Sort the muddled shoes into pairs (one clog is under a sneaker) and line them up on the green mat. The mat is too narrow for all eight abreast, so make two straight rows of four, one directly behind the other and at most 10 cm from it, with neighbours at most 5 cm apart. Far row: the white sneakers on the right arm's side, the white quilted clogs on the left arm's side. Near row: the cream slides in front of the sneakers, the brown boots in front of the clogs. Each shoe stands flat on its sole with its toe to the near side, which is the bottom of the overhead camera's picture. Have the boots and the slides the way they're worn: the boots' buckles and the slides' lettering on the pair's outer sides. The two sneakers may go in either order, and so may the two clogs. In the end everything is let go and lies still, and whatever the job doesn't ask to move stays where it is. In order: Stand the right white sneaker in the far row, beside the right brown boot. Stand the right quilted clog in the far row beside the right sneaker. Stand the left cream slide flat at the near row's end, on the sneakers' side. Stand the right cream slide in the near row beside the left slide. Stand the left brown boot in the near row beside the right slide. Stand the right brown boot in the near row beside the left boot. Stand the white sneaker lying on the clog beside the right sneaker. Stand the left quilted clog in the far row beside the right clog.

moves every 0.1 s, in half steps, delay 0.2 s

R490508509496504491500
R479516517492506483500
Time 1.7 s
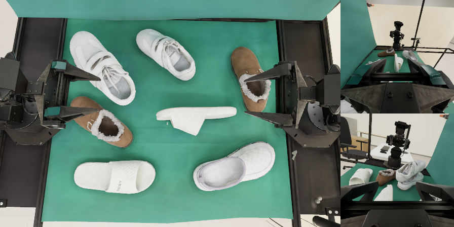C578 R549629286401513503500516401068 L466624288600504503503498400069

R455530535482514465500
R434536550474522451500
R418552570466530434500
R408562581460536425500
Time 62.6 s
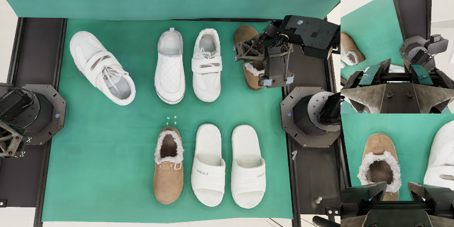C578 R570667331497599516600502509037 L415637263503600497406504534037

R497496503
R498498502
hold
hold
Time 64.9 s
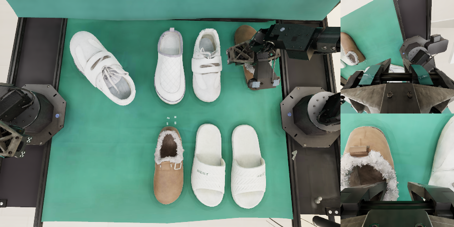C578 R567679334495598517600503508037 L415637263503600497406504534037

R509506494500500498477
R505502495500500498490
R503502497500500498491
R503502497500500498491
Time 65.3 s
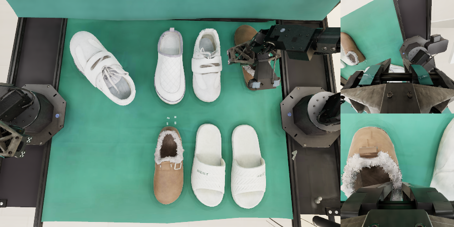C578 R568679334496599517600503507010 L415637263503600497406504534037

R503494497
R505486497
R503464497
R500442498
R495434503
R489436505503498505491
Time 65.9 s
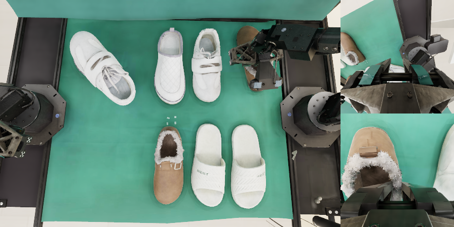C578 R570678333499599515600500506010 L415637263503600497406504534037

R489456505503498505491
R489470507503498505491
R489478507503498505491
R489482507505498505491
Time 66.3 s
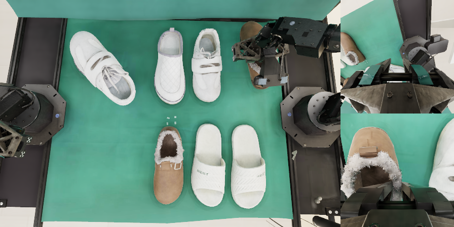C578 R570671333500599515600499506010 L415637263503600497406504534037

R487480507505498505491
R487480507505498505491
R489486507503498505491
R494492501
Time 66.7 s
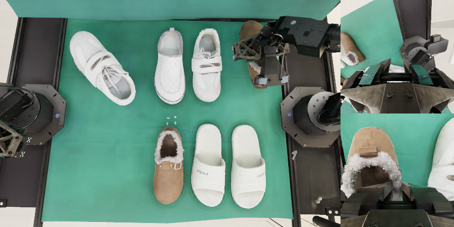C578 R570670333499599515600500506010 L415637263503600497406504534037

R496496501
hold
hold
hold
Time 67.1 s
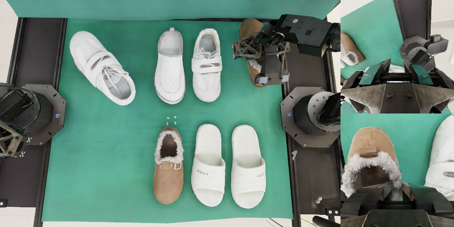C578 R569669334497599516600502506010 L415637263503600497406504534037

hold
R490494490498508500491
R479488482497518503491
R454474461495540507491
R436464445492558510491
R415450423488576511491
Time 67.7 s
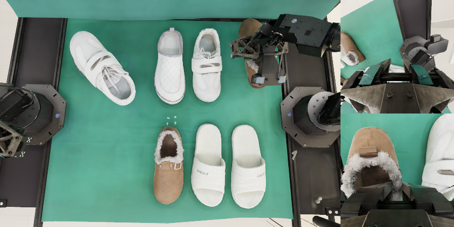C578 R567668333497599516600503502010 L415637263503600497406504534037

R406446411484586512491
R400452404481594508491
R398456403481598506491
R398468403480602503491
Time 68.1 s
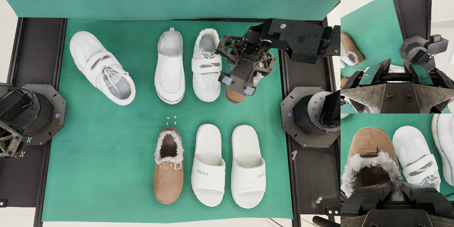C578 R551657318494599512586511450010 L415637263503600497406504534037

R398476403482604502491
R396484405481606498491
R396486405481606498491
R396488405483606496491
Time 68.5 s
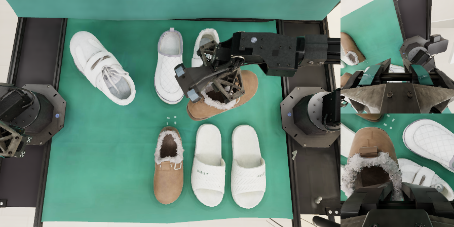C578 R532651301496600505536506407010 L415637263503600497406504534037

R396486405484608493491
R396494405485608489491
R398498404485606489491
R399506408487604489491
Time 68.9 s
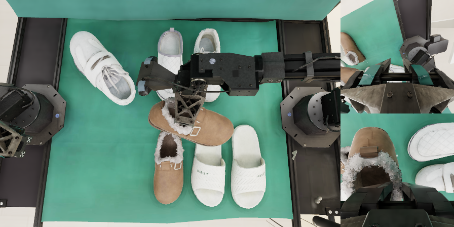C578 R512648285499600497467497406010 L415637263503600497406504534037

R401510410489604486491
R411524418491594486491
R421536424493584485491
R439552440493566489491
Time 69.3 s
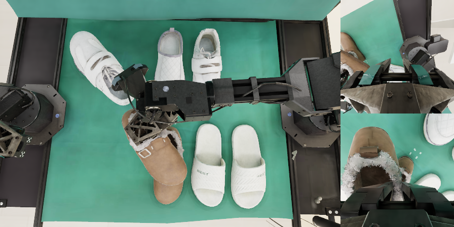C578 R493651270503599489415497448010 L415637263503600497406504534037

R454564453496552491491
R468570468497538495491
R476574477497530497491
R480566486498520500491
